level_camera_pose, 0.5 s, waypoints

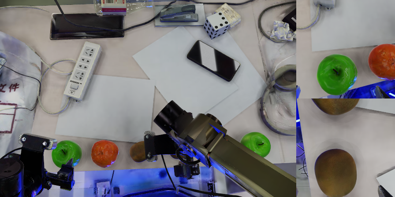R 88 680 66, -3 100 2, -9 -3 100, 83. L -237 614 30, 12 83 55, 98 -1 -20, 83. Camera 756, 0 96 29, 100 0 0
R522670267497600502491497600083 L441654258512583555598499480083

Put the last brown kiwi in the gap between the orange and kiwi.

R525652264498600501490499600084 L441654258512583555598499480084
